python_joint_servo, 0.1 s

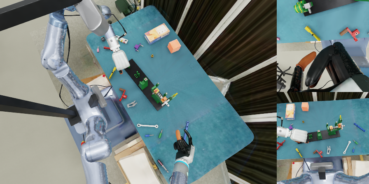R joints -15 -27 82 -91 -21 -46 -312, 361 -354 361, 60 79 14, 60 -33 -73, 66, tips -43 82 126, -59 138 143, -43 77 79, -57 76 66, -73 78 56. L joints -87 -45 26 -90 138 70 -25, 273 152 221, -30 14 -94, -13 -99 -10, 31, tips 14 93 121, 35 125 142, 30 83 80, 44 81 69, 59 84 56. Camera 197 -224 1051, 12 20 -97, 87 -50 0
right.servo_j([-0.259, -0.477, 1.433, -1.583, -0.371, -0.797, -5.450])
right.gripper.move(0.066)
right.move_thumb(-0.043, 0.082, 0.126)
right.move_index(-0.059, 0.138, 0.143)
right.move_middle(-0.043, 0.077, 0.079)
right.move_ring(-0.057, 0.076, 0.066)
right.move_little(-0.073, 0.078, 0.056)
left.servo_j([-1.516, -0.785, 0.460, -1.579, 2.411, 1.216, -0.442])
left.gripper.move(0.031)
left.move_thumb(0.014, 0.093, 0.121)
left.move_index(0.035, 0.125, 0.142)
left.move_middle(0.030, 0.083, 0.080)
left.move_ring(0.044, 0.081, 0.069)
left.move_little(0.059, 0.084, 0.056)

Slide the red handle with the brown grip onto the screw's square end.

right.servo_j([-0.267, -0.476, 1.439, -1.580, -0.366, -0.804, -5.451])
right.gripper.move(0.071)
right.move_thumb(-0.043, 0.083, 0.126)
left.servo_j([-1.482, -0.887, 0.413, -1.548, 2.422, 1.217, -0.323])
left.gripper.move(0.037)
left.move_thumb(0.013, 0.093, 0.120)
